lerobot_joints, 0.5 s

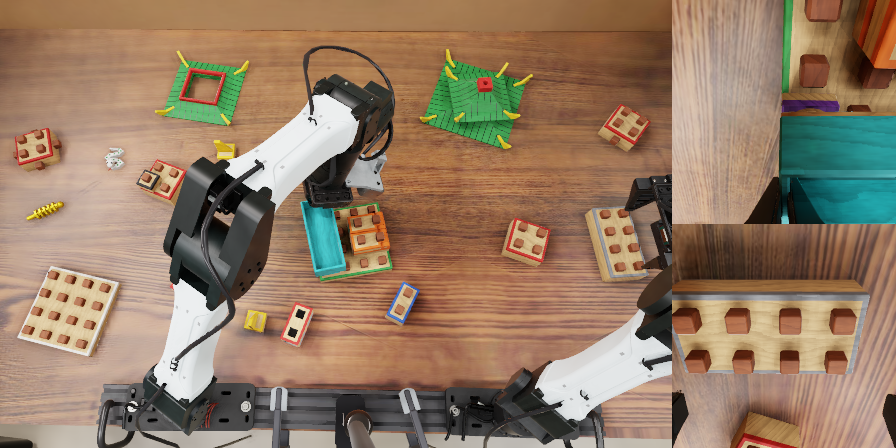R joints -40 110 87 -72 -5 44, 267 -462 95, 0 12 -99, -100 -7 -1, 94. L joints -35 128 106 -81 -11 42, 332 64 75, -7 27 -96, -97 -22 1, 4. Camera -7 14 837, 36 2 -93, 2 -100 -1
{"right_j1.pos": -40.3, "right_j2.pos": 110.5, "right_j3.pos": 87.4, "right_j4.pos": -71.5, "right_j5.pos": -4.9, "right_j6.pos": 44.3, "right_grip.pos": 99, "left_j1.pos": -34.7, "left_j2.pos": 127.8, "left_j3.pos": 106.4, "left_j4.pos": -81.3, "left_j5.pos": -10.7, "left_j6.pos": 42.4, "left_grip.pos": 4}

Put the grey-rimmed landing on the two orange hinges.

{"right_j1.pos": -39.6, "right_j2.pos": 111.9, "right_j3.pos": 78.3, "right_j4.pos": -61.9, "right_j5.pos": -5.3, "right_j6.pos": 45.0, "right_grip.pos": 100, "left_j1.pos": -35.1, "left_j2.pos": 127.6, "left_j3.pos": 109.0, "left_j4.pos": -82.9, "left_j5.pos": -10.8, "left_j6.pos": 43.3, "left_grip.pos": 21}
